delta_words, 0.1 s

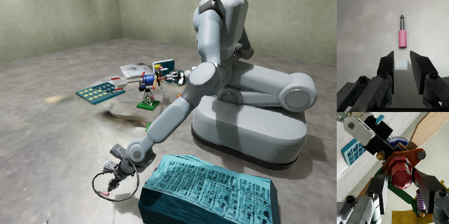R -24 512 1295, -99 15 7, -16 -73 -67, 36. L -254 712 467, -52 85 4, 32 15 93, 20. Camera 770, 0 54 84, 100 -1 0

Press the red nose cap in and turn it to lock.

R left 3 down 2 away 1 tipaway 0 open 1 L open 1
